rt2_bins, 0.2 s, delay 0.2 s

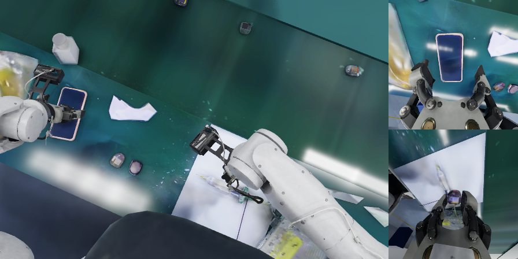R 358 -21 123, 4 13 -99, 96 -28 0, 33. L 326 478 66, 41 8 -91, 19 -98 0, 100. Camera 194 15 1047, 22 10 -97, 41 -91 0

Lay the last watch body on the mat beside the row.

0 111 163 113 128 127 141 255 128 128 127 128 128 128 41
